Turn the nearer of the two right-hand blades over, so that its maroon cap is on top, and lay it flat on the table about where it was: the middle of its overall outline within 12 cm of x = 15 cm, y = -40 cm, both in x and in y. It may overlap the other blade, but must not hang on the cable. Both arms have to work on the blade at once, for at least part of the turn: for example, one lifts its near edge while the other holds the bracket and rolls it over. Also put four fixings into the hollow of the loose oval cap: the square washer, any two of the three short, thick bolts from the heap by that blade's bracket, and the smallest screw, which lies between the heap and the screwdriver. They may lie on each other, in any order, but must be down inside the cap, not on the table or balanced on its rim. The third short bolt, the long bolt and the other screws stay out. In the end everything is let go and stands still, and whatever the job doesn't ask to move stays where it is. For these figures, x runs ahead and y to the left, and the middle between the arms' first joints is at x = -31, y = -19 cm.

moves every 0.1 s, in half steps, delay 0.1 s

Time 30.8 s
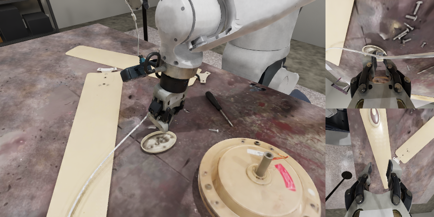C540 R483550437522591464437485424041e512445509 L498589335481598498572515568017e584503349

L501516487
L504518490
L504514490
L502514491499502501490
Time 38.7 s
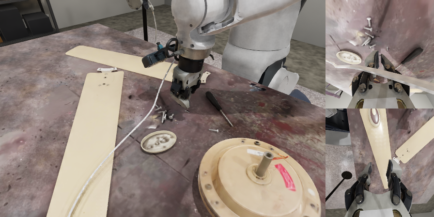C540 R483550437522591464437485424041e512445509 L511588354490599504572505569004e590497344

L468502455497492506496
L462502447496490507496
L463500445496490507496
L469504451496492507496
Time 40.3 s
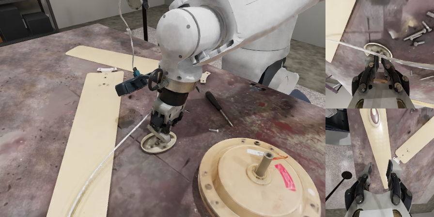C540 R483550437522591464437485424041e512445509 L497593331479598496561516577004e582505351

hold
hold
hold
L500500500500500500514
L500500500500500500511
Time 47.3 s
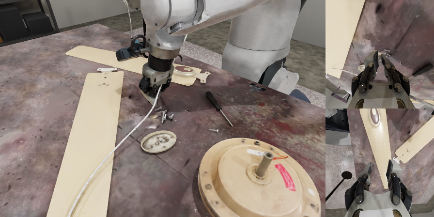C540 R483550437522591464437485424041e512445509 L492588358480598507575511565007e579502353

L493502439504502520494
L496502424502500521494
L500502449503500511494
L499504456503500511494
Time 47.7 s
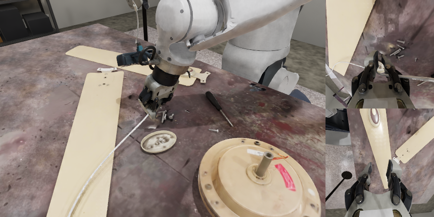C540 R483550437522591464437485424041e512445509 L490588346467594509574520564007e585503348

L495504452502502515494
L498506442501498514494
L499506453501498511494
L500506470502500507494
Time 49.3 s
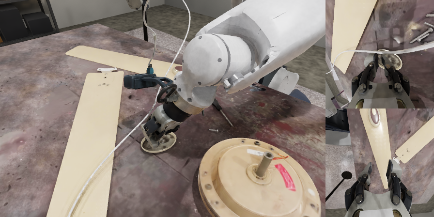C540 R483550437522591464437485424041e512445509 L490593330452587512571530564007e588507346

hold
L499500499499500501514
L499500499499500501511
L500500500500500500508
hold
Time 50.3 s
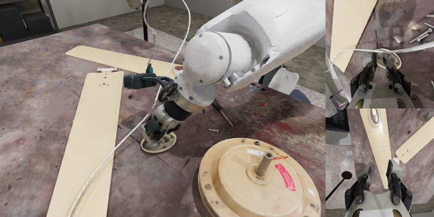C540 R483550437522591464437485424041e512445509 L491592330453588510568529567016e589506346

L502468534505472491500
L502482540507470490500
L503490538507468490500
L505496537507468490500
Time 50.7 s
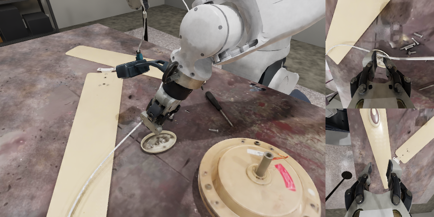C540 R483550437522591464437485424041e512445509 L492587335458591504553521582016e591502343

L503496538507470490500
L502496540507470490500
L502496540508468488500
L503498538508468488500
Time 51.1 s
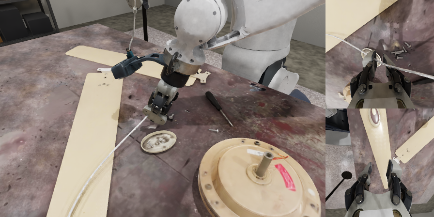C540 R483550437522591464437485424041e512445509 L493587342466594498533514593016e590502344

L503498538507468490500
L502500540507468490500
L502498540507468490500
L503498538508468488500
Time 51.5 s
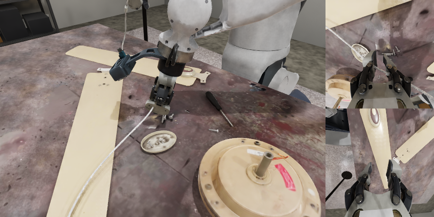C540 R483550437522591464437485424041e512445509 L494586348474597495510507599016e586503347

L503498535508468488500e481518518
L503498535505468488495e481518521
L503500538507468490495
L502508534508472491500
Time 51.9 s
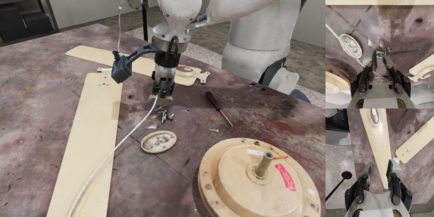C540 R483550437522591464437485424041e512445509 L495586355484599494486503599014e583505351

L503514524507476493500
L504516520504480493500
L501510514501488496500
L499508510501494499500
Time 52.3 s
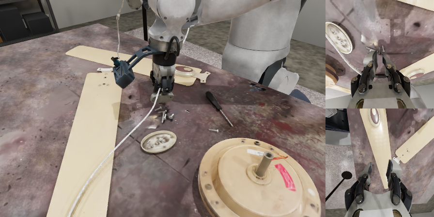C540 R483550437522591464437485424041e512445509 L496588359490599496471501596012e579507354

L500512506503494497500
L502514507503492497500
L500514508501492499500
L500514508501492499500
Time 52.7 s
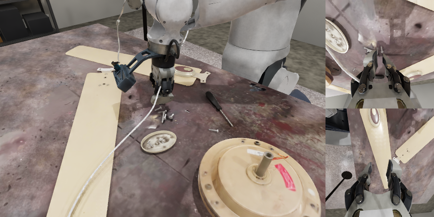C540 R483550437522591464437485424041e512445509 L496591360492600496466501594012e578508356

L499510507e490494508
L499504504e493490505
L500498494
hold
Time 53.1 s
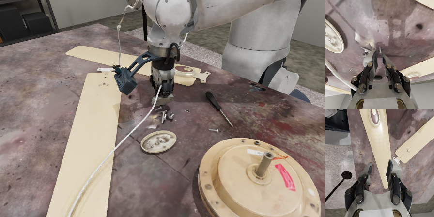C540 R483550437522591464437485424041e512445509 L496592361493600497463500593012e577508357

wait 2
L499504501
L499510504
L500512508
L502514507
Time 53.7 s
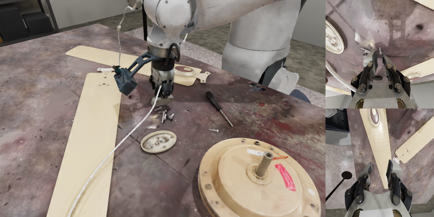C540 R483550437522591464437485424041e512445509 L496593362493600497463500593012e577508357

L500516503
L499514501
L499510501
L500510500
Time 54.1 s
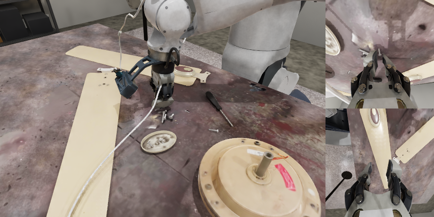C540 R483550437522591464437485424041e512445509 L496595362493600497463500593012e577509357

L501510501
L501510501
L499508501
L499508501
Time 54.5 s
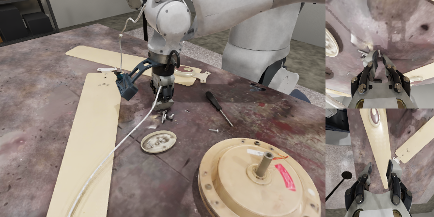C540 R483550437522591464437485424041e512445509 L496597362493600497463500593012e577510358

L500500500
L500500500
hold
hold
L500500500500500500488
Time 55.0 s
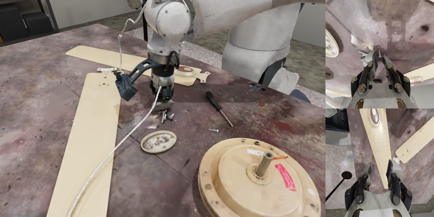C540 R483550437522591464437485424041e512445509 L496597362493600497463500593012e577510358

L500500500500500500488
L500500500500500500494
L499500501500500500494
L500500503500500500494
L501494501
L500486500
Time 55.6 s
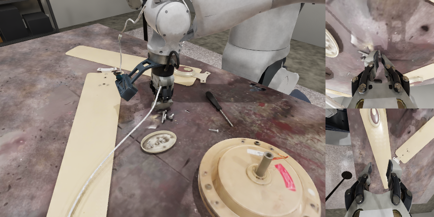C540 R483550437522591464437485424041e512445509 L496597362493600497463500593006e577510358

L499468499
L497454500
L497468500
L499488499
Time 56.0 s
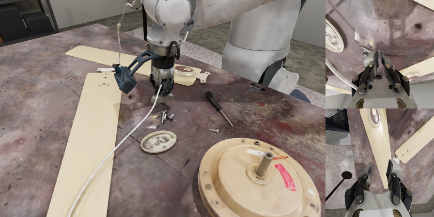C540 R483550437522591464437485424041e512445509 L496591362493600497463501593006e577507356

hold
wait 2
L501492484500500503494
L500482465497500506494
L497486441496500507494
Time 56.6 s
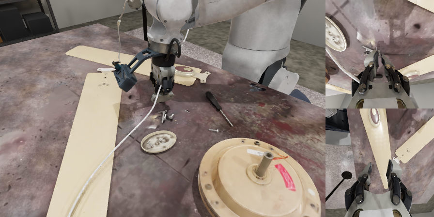C540 R483550437522591464437485424041e512445509 L496589360492600496463500593006e578506355

L496494429496500510494
L499500429498498509494
L501502433496498507494
L498504442496500507494
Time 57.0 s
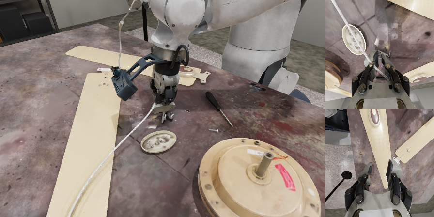C540 R483550437522591464437485424041e512445509 L496588347486599494463500593006e582505351

L502504448
L502504456499498504494
L500504470
L503510479
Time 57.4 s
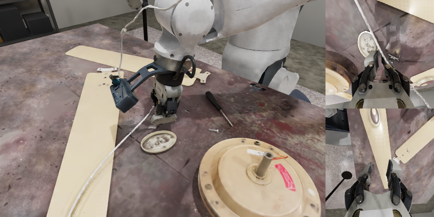C540 R483550437522591464437485424041e512445509 L496589338482598493463500593006e584506350

L503514484
L504514487499500501494
L502512489
L504512487
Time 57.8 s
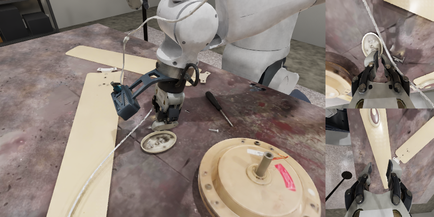C540 R483550437522591464437485424041e512445509 L496591335481598493463500593006e584507350

L504512487
L502514489499500501494
L501510493
L503506497
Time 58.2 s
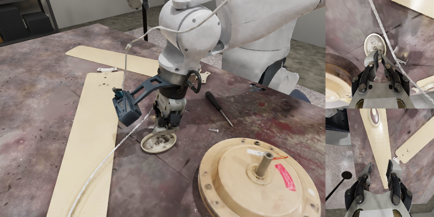C540 R483550437522591464437485424041e512445509 L497593333481598492463500593006e585508350

hold
hold
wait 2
L500500500500500500514
L500500500500500500511
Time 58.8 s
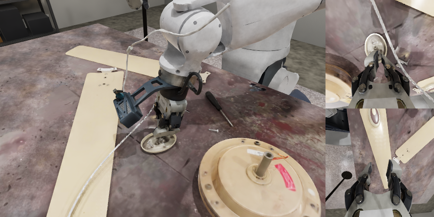C540 R483550437522591464437485424041e512445509 L497593332481598492463500593007e585508349

L500500500500500500508
hold
hold
hold
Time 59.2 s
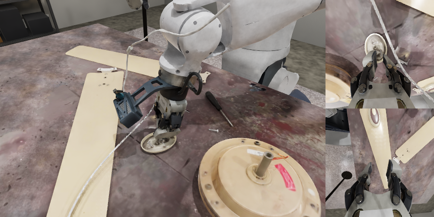C540 R483550437522591464437485424041e512445509 L497593332481598492463500593016e585508349

L500480503
L500460506
L508436515500502503508
L518426525500502503508
L531424531500502500519
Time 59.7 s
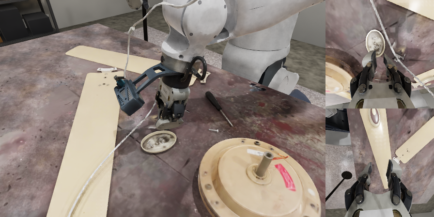C540 R483550437522591464437485424041e512445509 L499585334481598492463500593020e588504346

L539428538500502500515
L536440532501502501517
L528452525501502501510
L515474513500500500506
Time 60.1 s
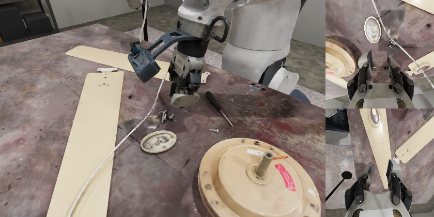C540 R483550437522591464437485424041e512445509 L506572340481598492463500593041e596497340

L503490506
hold
hold
hold
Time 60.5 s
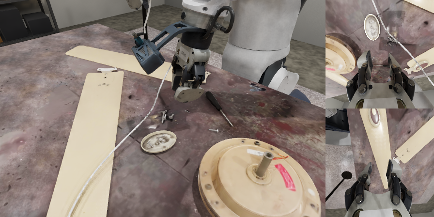C540 R483550437522591464437485424041e512445509 L508570341481598492463500593044e598495339

hold
hold
hold
hold
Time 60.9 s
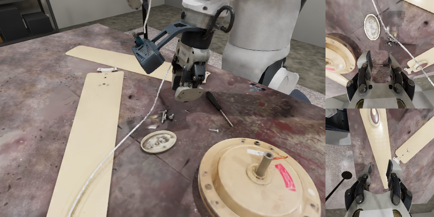C540 R483550437522591464437485424041e512445509 L508570341481598492463500593044e598495339

hold
hold
hold
hold
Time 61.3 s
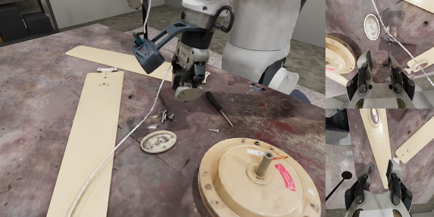C540 R483550437522591464437485424041e512445509 L508570341481598492463500593044e598495339

hold
hold
hold
hold
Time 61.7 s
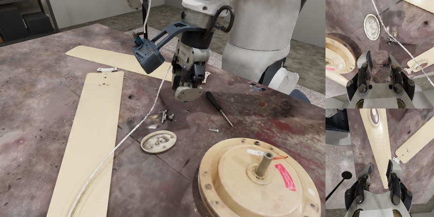C540 R483550437522591464437485424041e512445509 L508570341481598492463500593044e598495339

done
